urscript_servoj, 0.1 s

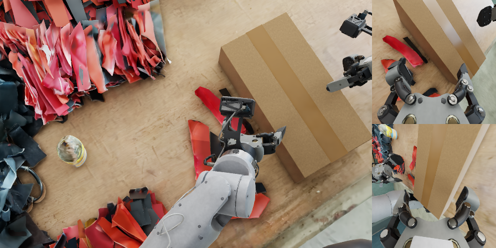R joints -31 -26 33 -60 23 -33 74, 455 -380 160, 18 68 -71, 37 -71 -60, 119. L joints 50 -87 -26 -89 42 35 -38, 417 -174 141, 53 -57 -63, -48 -81 33, 112. Camera 233 65 1119, 24 -9 -97, -34 -94 0
servoj([-0.5338, -0.4490, 0.5720, -1.0538, 0.3954, -0.5808, 1.2909]) # right
rq_move(3) # right
servoj([0.8711, -1.5148, -0.4474, -1.5547, 0.7365, 0.6061, -0.6585]) # left
rq_move(17) # left

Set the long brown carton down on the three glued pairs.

rq_move(0) # right
servoj([0.9994, -1.5485, -0.4469, -1.4905, 0.7592, 0.4343, -0.3417]) # left
rq_move(4) # left
